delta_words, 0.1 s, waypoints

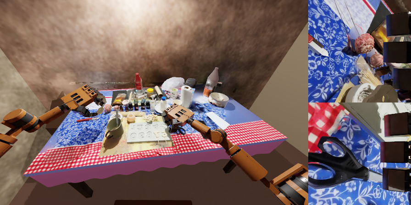R 118 584 516, 2 99 -13, -21 -13 -97, 42, tips -133 -54 130, -144 -102 127, -120 -130 127, -97 -155 115. L -405 469 578, -9 97 22, -13 -23 96, 49, tips -131 57 132, -152 122 125, -118 141 127, -93 165 116. Base. Camera 637, 0 57 82, 100 -1 0

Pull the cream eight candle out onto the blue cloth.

R right 0 tipaway 0 close 1t500500500i500500499m501500501r501501500 L left 136 down 102 near 38 tipnear 10 ccw 5 tipleft 5 close 1t500500500i500500500m500500500r499501500 B500500500
